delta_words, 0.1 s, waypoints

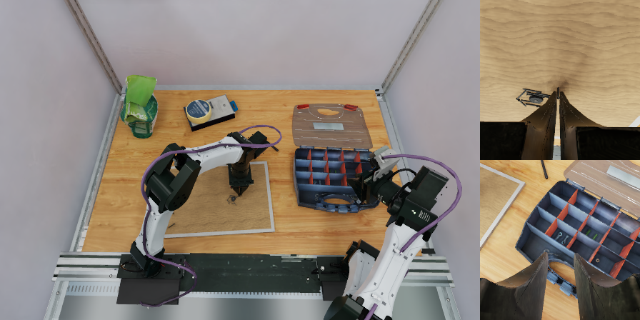R 310 744 359, -46 40 80, 87 -1 50, 29. L -18 945 409, -5 100 2, 99 5 9, 2. Camera 969, -2 87 49, 100 2 0

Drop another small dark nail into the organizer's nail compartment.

R right 0 tipaway 0 open 1 L right 34 up 58 away 25 tipaway 11 cw 6 tipright 6 close 2
